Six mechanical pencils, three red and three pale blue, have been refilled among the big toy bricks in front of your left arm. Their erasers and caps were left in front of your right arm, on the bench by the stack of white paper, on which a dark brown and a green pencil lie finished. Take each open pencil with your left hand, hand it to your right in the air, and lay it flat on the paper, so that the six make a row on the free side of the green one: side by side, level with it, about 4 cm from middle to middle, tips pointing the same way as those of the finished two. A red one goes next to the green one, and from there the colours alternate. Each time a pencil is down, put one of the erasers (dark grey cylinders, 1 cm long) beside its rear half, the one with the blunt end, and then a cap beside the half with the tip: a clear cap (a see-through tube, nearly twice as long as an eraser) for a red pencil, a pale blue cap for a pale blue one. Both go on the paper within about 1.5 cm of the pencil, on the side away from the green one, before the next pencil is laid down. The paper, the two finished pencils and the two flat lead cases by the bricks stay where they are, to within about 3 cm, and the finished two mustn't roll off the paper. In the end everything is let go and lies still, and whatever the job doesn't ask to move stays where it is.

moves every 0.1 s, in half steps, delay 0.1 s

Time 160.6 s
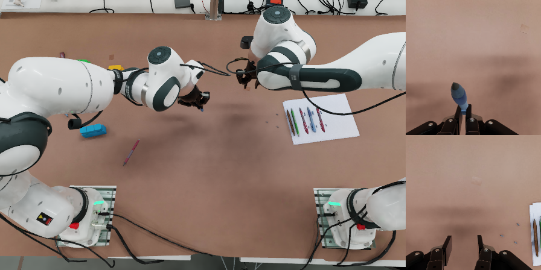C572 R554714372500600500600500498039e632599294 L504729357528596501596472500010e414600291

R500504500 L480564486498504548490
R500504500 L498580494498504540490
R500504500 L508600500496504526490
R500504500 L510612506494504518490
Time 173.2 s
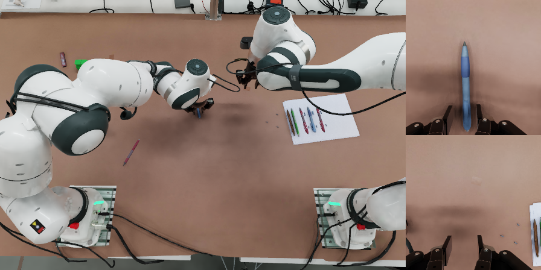C572 R554714372500600500600500498039e632600294 L502759365499600501598501517036e432618305

L506502500
L504502500
L502502498
L500502498
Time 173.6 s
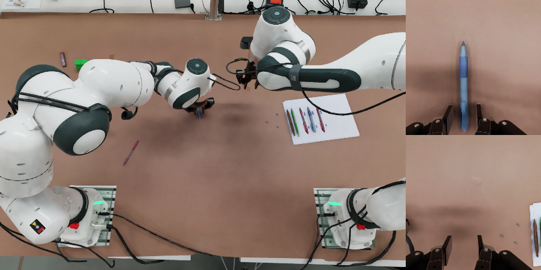C572 R554714372500600500600500498039e632600294 L503759365500600500598500520036e432618305

L498502500
L498502500
hold
hold
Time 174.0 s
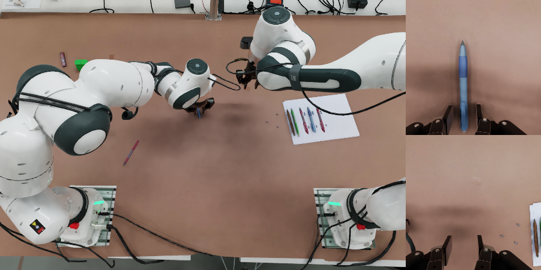C572 R554714372500600500600500498039e632600294 L503759365500600500598500519036e433619305

hold
hold
L500500500500500500464
L500500500500500500464
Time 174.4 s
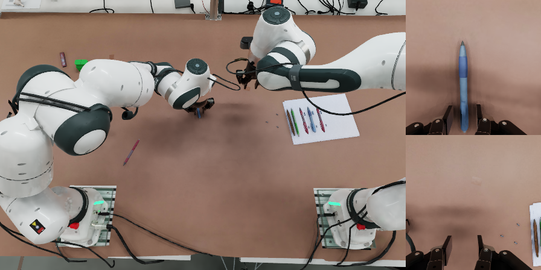C572 R554714372500600500600500498039e632600294 L503759365500600500598500518036e433619305

L500500500500500500464
L500500500500500500480
L500500500500500500490
L500500500500500500490
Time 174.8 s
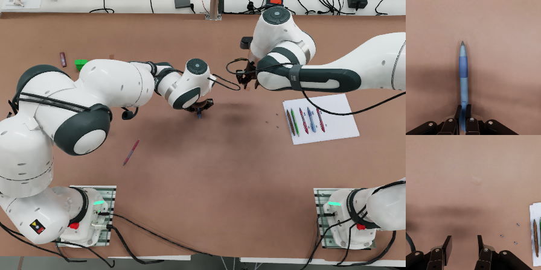C572 R554714372500600500600500498039e632600294 L503759365500600500598500518010e432618305

L500500500500500500490
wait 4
L500478500
L500456500
L500428498
L494404494
L490384490
L488376486
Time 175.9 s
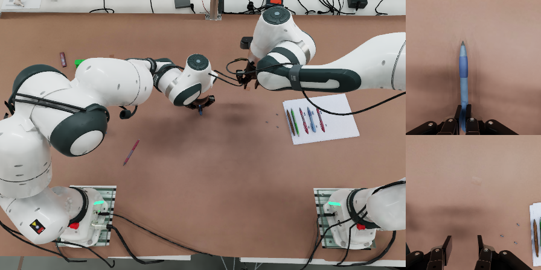C572 R554714372500600500600500498039e632600294 L504753367501600501598499519010e431616303

L484376486498504502490
L482380484498506502490
L478386486498506502490
L474390488496506502490
